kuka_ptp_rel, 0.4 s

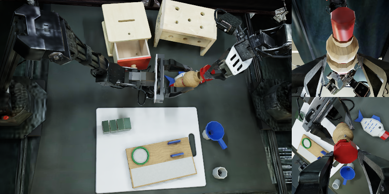R joints -7 -18 22 1 58 44, 38 -111 239, 4 44 -89, 63 -71 -32, 42. L joints 11 24 35 -164 66 -8, 40 -73 173, -8 -99 10, 100 -8 1, 52. Camera -252 200 863, 32 -18 -93, -6 -98 17

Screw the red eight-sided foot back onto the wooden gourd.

R: PTP_REL {A1 0.19, A2 0.38, A3 0.58, A4 -0.22, A5 -1.05, A6 -0.19}
R: GRIP(29.6)
L: GRIP(39.5)
